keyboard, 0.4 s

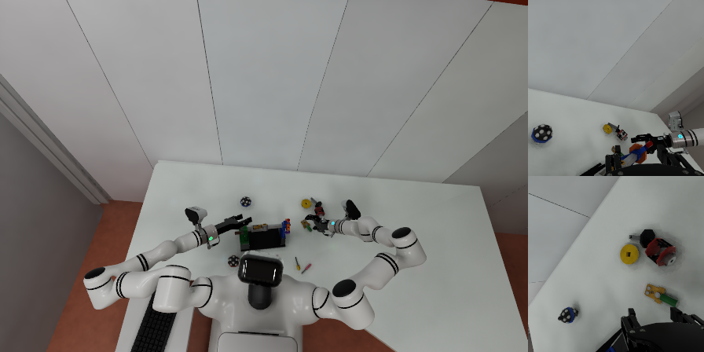R 252 1333 544, -47 78 40, 61 62 -49, 57. L -49 1158 488, 77 37 52, 62 -63 -47, 55. Camera 1423, 2 86 51, 100 -3 0

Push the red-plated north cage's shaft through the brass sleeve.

R> d32 f7 w9 i12 q7 l6 L> a5 r3 w7 i12 e5 j8 z2
